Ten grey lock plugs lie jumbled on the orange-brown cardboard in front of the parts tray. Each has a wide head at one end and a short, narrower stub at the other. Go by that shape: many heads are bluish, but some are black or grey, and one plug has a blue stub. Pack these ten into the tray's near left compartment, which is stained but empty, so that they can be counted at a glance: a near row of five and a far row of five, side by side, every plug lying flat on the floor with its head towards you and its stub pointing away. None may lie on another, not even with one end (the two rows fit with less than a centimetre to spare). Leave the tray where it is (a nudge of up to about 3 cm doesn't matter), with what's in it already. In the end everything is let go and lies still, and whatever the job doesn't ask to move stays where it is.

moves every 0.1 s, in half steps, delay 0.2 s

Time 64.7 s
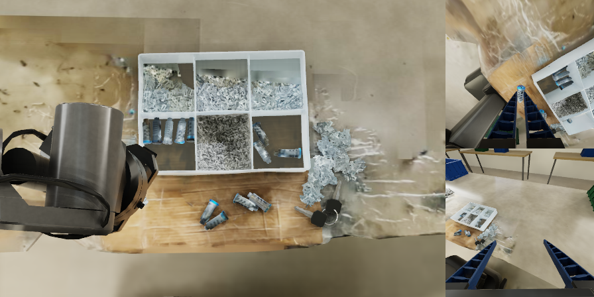C581 R598666265470559575593500538101e596643155 L466710265500600501533499594012e406608261

L500500497500394500500
L500502497500394500500
L502502496500394500500e502516506
L502502496500394500500e502518506
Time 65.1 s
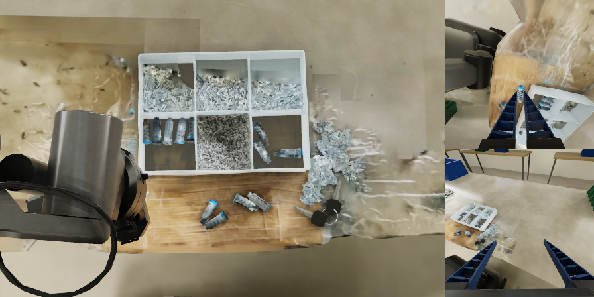C581 R598666265470559575593500538101e596643155 L465709266500600501452499588012e406609261

L511502517503426503500
L518502537506460508500
L521500548508468509500
L519500546506466511500
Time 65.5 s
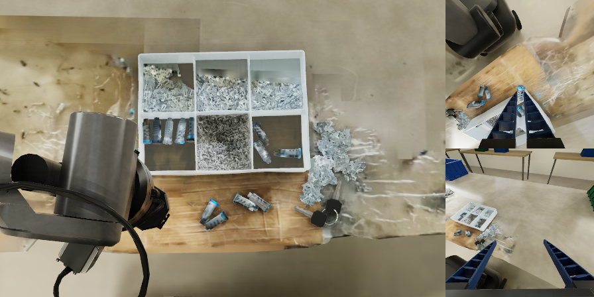C581 R598666265470559575593500538101e596643155 L467710270496600503412496547012e410611264

L517500543504466512500
L515500537506466513500
L513502528506466513500e562486516
L511506522503468513500e563484513
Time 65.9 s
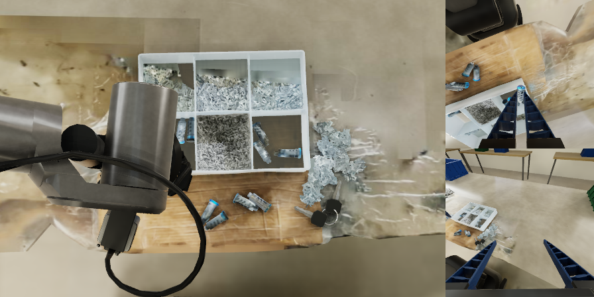C581 R598666265470559575593500538101e596643155 L470710279486599504403485519012e422611269

L504512517503468513500
L500520510503466513500
L498524501500470513500
L496526495499474511500
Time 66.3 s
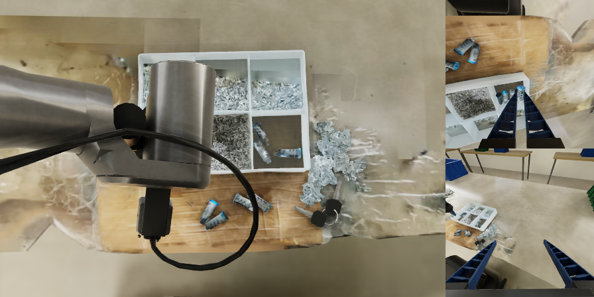C581 R598666265470559575593500538101e596643155 L471711282477597502403477497012e431611271

L496528493499486506500e527508504
L497530490e517508502
L496526495
L499524496
